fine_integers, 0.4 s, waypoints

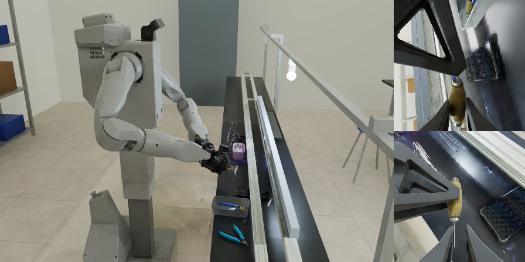R 498 -252 109, 48 57 -67, 76 -65 0, 15. L 519 -206 106, 68 -66 -31, -23 20 -95, 18. Base. Head 0 57. Camera 489 -1790 880, -8 94 -34, 100 8 0
49805,-25229,10896,-23524,-10879,-10533,1496,51883,-20601,10564,-8813,20483,-14990,1830,0,0,0,0,10006

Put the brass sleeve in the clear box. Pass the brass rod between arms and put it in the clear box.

49535,-24812,10657,-23666,-10872,-10536,0,51992,-20526,10390,-8944,20544,-14831,4414,0,-1,-2,0,10006
